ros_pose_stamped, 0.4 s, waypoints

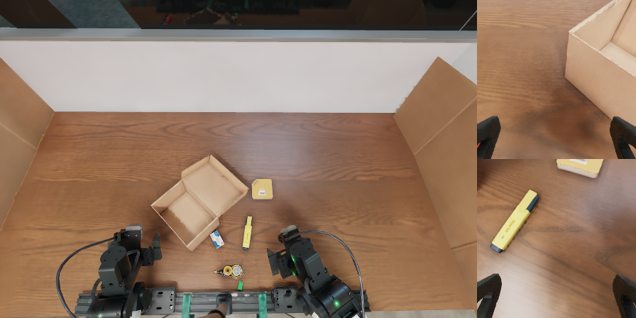R 147 -180 96, 59 26 -76, 36 -93 -4, 91. L 182 262 92, 81 3 -59, 3 -100 -1, 91. Camera 27 -23 881, 48 -3 -87, -1 -100 2
right_pose: {position: {x: 0.1468, y: -0.1799, z: 0.0957}, orientation: {x: -0.924, y: -0.166, z: -0.334, w: 0.083}}
right_gripper: {position: 0.0908}
left_pose: {position: {x: 0.1817, y: 0.2623, z: 0.0920}, orientation: {x: -0.891, y: -0.012, z: -0.453, w: 0.011}}
left_gripper: {position: 0.0908}

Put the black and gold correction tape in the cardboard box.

right_pose: {position: {x: 0.1146, y: -0.1056, z: 0.1192}, orientation: {x: -0.898, y: -0.377, z: -0.191, w: 0.121}}
right_gripper: {position: 0.0845}
